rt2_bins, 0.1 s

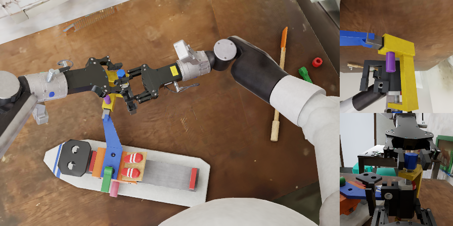R 477 -40 139, 9 100 3, 99 -9 6, 46. L 488 -29 223, 0 -86 -51, 100 -1 2, 30. Camera 154 5 979, 25 -12 -96, -44 -90 0

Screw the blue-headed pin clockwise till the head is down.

0 128 128 128 128 128 128 253 128 128 128 128 128 141 143
